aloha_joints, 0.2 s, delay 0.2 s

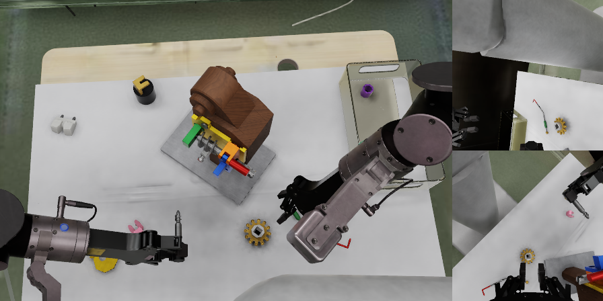R joints 102 50 -120 -121 33 5 47, 236 -33 275, -24 49 -84, 72 67 18, 17. L joints 5 80 35 -114 52 -51 6, 205 137 223, -7 -87 -49, -16 50 -85, 17. Camera 112 64 964, 32 -1 -95, -3 -100 0
[0.084, 1.391, 0.608, -1.997, 0.911, -0.890, 0.111, 0.24, 1.777, 0.875, -2.100, -2.114, 0.574, 0.090, 0.819, 0.24]

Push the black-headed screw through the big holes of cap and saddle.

[-0.137, 1.269, 0.616, -2.050, 0.854, -1.035, -0.278, 0.00, 1.777, 0.875, -2.100, -2.114, 0.574, 0.090, 0.819, 0.24]
